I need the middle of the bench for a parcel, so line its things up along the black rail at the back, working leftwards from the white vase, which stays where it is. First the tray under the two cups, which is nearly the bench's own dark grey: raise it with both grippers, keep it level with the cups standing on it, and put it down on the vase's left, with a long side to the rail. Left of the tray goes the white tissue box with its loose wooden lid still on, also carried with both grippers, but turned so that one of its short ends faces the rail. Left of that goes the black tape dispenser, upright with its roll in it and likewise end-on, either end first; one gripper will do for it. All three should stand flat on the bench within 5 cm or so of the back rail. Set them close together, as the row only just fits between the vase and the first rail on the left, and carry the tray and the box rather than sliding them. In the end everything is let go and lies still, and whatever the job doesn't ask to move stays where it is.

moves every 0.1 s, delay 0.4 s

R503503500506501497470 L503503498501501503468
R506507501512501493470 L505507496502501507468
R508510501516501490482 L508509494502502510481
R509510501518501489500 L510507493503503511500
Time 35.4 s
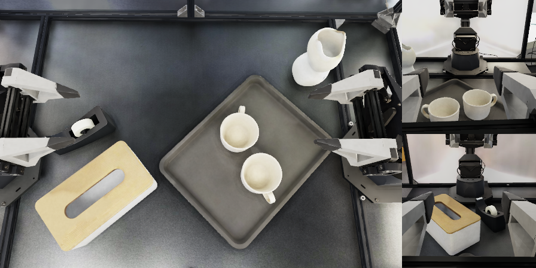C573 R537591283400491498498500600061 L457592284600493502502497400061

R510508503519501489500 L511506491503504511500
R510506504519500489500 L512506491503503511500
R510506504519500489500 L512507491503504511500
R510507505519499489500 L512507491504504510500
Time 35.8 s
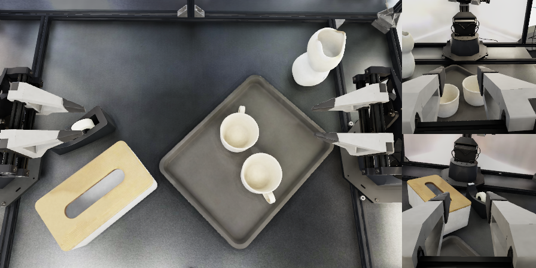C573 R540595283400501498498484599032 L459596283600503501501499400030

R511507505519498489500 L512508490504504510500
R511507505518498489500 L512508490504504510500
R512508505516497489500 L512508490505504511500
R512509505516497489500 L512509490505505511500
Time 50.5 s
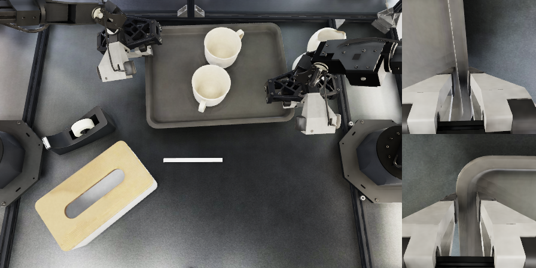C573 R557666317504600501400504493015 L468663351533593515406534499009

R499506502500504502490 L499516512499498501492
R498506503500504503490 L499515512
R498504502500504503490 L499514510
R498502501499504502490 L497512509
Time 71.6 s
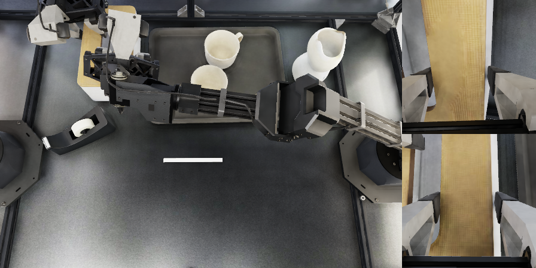C573 R455652344481569570597524502048 L436653356522598499402522499049

R500506498 L504500499
R499507495 L506499498
R500508495 L507499498
R500506496 L506499498
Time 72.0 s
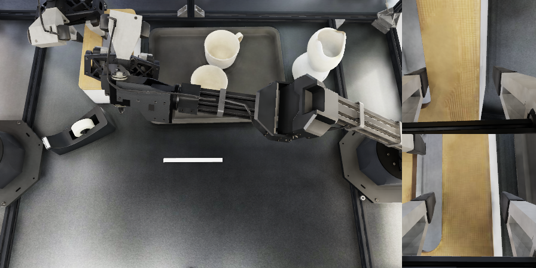C573 R456653345482568571597525500060 L434656357521598499402521498060

R500493496 L505489498
R499478496 L505478498
R499464497 L504466500
R498458497 L504456503
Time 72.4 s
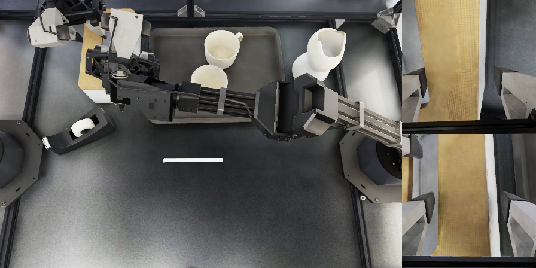C573 R456654345482569571597525500060 L434656357521598499402521497060

R503465495 L503459500502503499500
R506471493499498500500 L503464497502505500500
R510477492499496500500 L503471493503506500500
R513471491500495502500 L503475490503508500500
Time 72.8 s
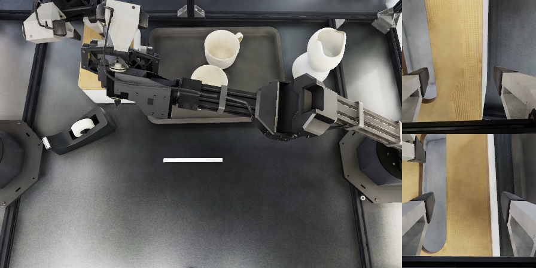C573 R456646345482569570597524501060 L434651356521598497402520498060

R517470490500494502500 L502479486504510500500
R520473488500494501500 L502482484504510501500
R523476487500494501500 L501486479503511502500
R525477485500493501500 L500490474502513502500
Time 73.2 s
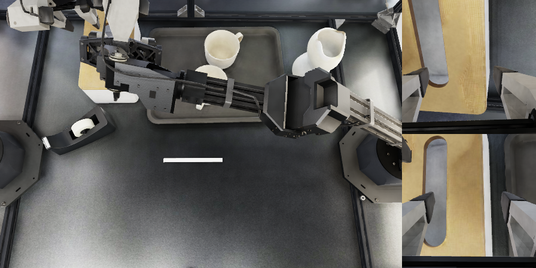C573 R459639344483570569598522503060 L434641354519598496402520503060

R529479485500492500500 L499492470502515502500
R532480485500491500500 L498495467503516503500
R534483485500491500500 L498498464503517503500
R535485484500491500500 L498500463502517503500
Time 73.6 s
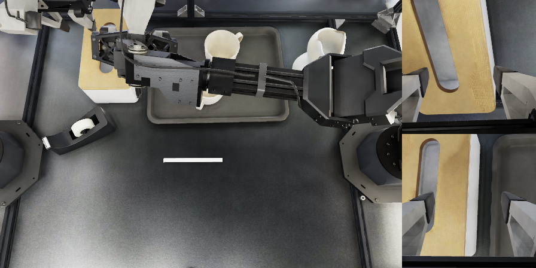C573 R467632341478570568597521509060 L434636348518598497403518516060

R536488485499491499500 L497502462502517503500
R536491484499490499500 L497504462502517504500
R537494484499489498500 L496506461502518504500
R537496485499490498500 L496508462502518504500
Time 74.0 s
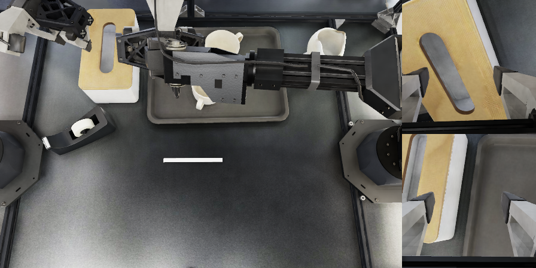C573 R478626337472571565596521518060 L433635336514599496407514535060

R538499486499490498500 L495509462502518504500
R538501487499490498500 L495511463503518504500
R539503488499490498500 L495513464503518504500
R539506489499491498500 L495515465502517503500
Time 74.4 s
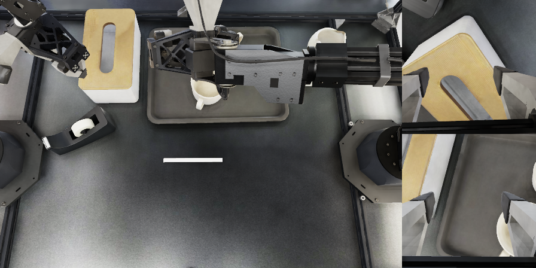C573 R491622333466571561594520529060 L432637323509600496416510554060

R525507494499494498500 L496511478501511503500
R522510495499495497500 L496511483501510502500
R522512494499495497500 L495513484501510503500
R523512494499495498500 L496513482501510502500
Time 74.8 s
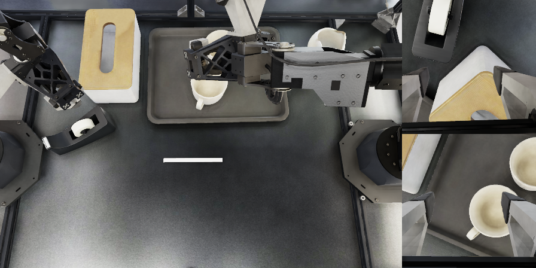C573 R505620328459572556589519540060 L430641310504600497430505571060

R515510496499497498500 L498509488501507502500
R510510498499498498500 L498510492501505502500
R507511499499498497500 L498511495501504501500
R506511498499498497500 L498513496501503502500
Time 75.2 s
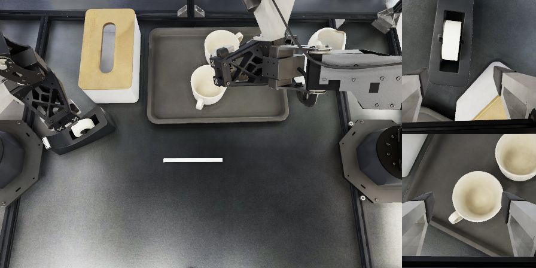C573 R513620326456572553587518547060 L429645303501600498439503579060

R506511499 L498512497501502502500
R505510498499498498500 L498511497500503502500
R504510499 L498511496500503502500
R504510499 L499510497
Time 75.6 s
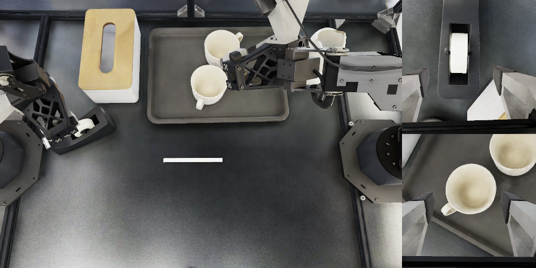C573 R517621325455573552585518549060 L428648300501600499444501583060

R504510499 L499509497500503502500
R502509499 L499507498
R501509500 L498505499
R500509500 L499503499
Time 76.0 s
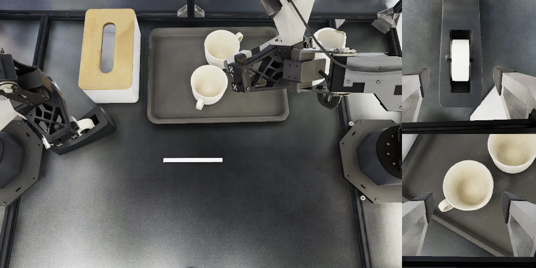C573 R519621324454573551584518551060 L428651299500600499446501584060

R500509500 L499502500
R500509500 L499502500
R500507500 L499502500
R500505500
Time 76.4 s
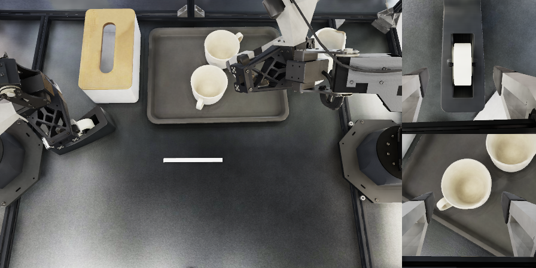C573 R520622324454573551584518551060 L428652298500600499447500585060

R500503500
hold
hold
hold
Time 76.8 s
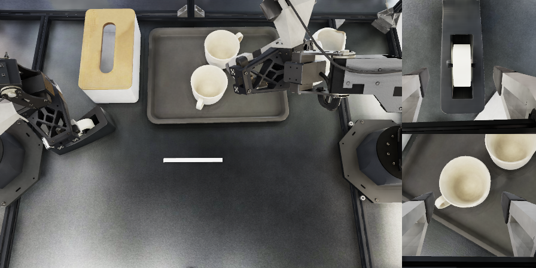C573 R520623324455574550584517551060 L427652299499600499448500585060

hold
L502507502
L503514505500501500500
L502520504
L501523503
L499522503
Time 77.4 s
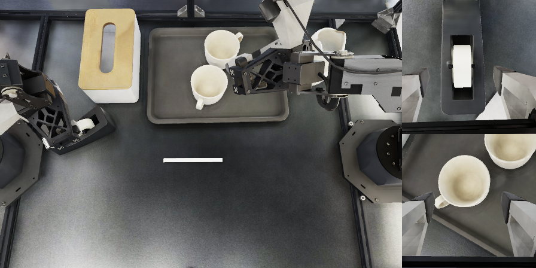C573 R520624324455574550585517551060 L427653298499600499448500585060

L499519503
L498516502
L497510502
L497509502
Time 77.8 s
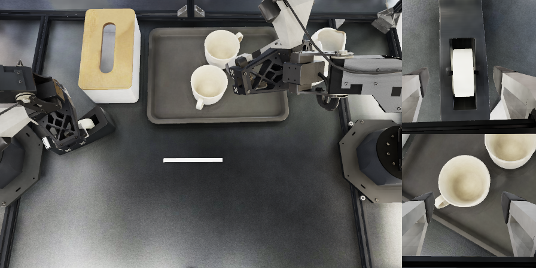C573 R520624324455574550585517551060 L429659299499600499450500587060

L498509502
L498509501
L498509501
L498509501
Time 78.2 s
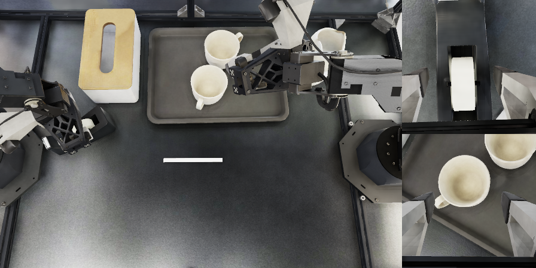C573 R520624324455574550585517551060 L429664299499600500450500587061

L498508501
L497505501
L498502501
L498501501
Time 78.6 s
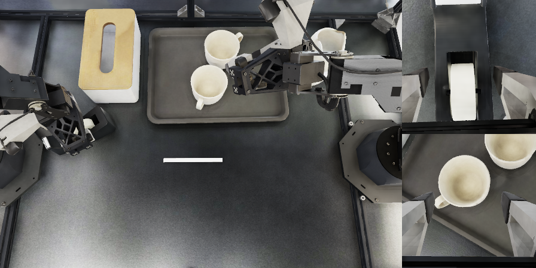C573 R520624324455574550585517551060 L429667299499600500450500587061

L497501501
L497501501
L498500501
hold
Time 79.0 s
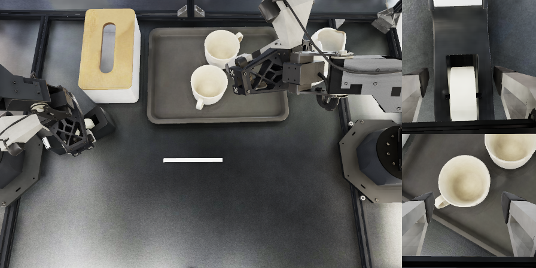C573 R520624324455574550585517551060 L429669299499600500450500587061

hold
L499500501500500500460
L499500500500500500460
L500500500500500499460
L500500500500500499460
L500500500500500500460
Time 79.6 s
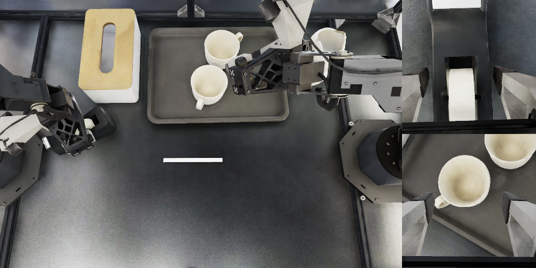C573 R520624324455574550585517551060 L428669299498600500450500586056

L500494500
L500489500
L501481500
L504475502
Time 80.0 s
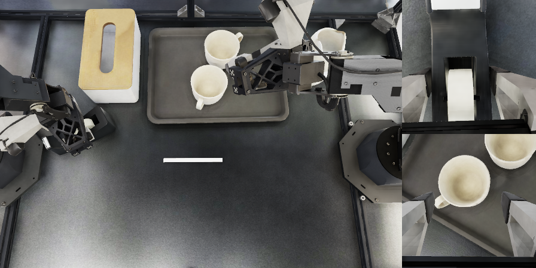C573 R520624324455574550585517551060 L428669299499600500449500586051

L508479503
L508487503501500497490
L508492503501501497490
L509494503501501497490
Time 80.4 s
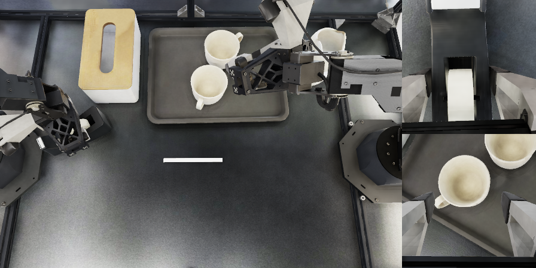C573 R520624324455574550585517551060 L426666298496600499449499586051

L508494503501500497490
L508494503501500497490
L507495502
L505497501
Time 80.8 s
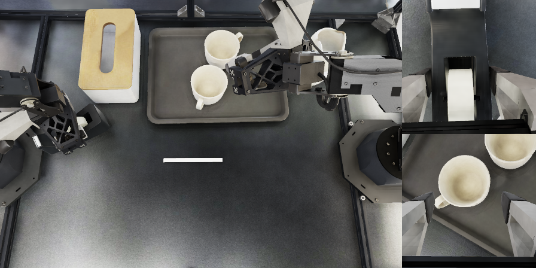C573 R520624324455574550585517551060 L426663299496600499449499586051

L503498501
hold
hold
hold
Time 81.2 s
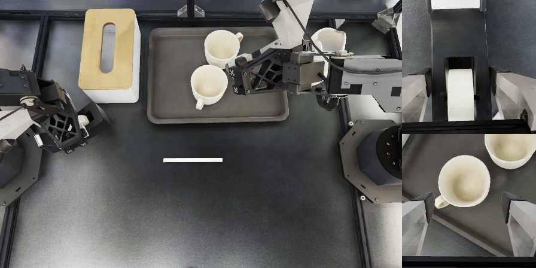C573 R520624324455574550585517551060 L428662299498600499449500586051

hold
L501492498500501500490
L501483497500503500490
L501471496
L500464494
L496461497500499501490
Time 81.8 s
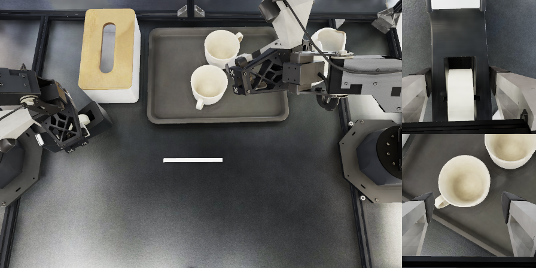C573 R520624324455574550585517551060 L428662299499600500449500586051

L492461500500497501490
L486466509500490500490
L480471517500485500490
L477481526500479501490
